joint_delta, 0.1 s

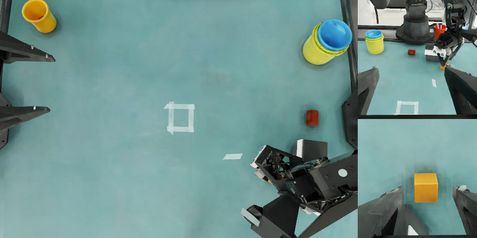R joints 26 3 41 0 46 -26, -126 -205 43, 0 1 -100, 62 78 1, 48. L joints 0 -56 70 -1 -11 -1, 1 184 293, -1 -100 -7, -100 0 4, 67. Camera -131 7 668, 21 -1 -98, -1 -100 1

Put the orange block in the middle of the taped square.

R502523506500478506499
